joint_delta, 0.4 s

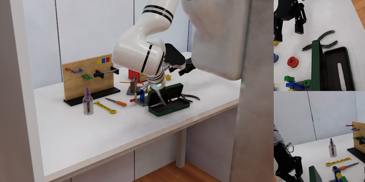R joints 21 102 -101 -35 -61 -82 62, 302 -92 113, 15 93 -33, 97 -21 -14, 66. L joints 12 -99 136 112 145 39 -115, 211 56 55, 36 -55 -75, -88 6 -46, 8. Camera -631 852 578, 72 -57 -39, -62 -78 0

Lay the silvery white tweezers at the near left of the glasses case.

L521463511503544506500492
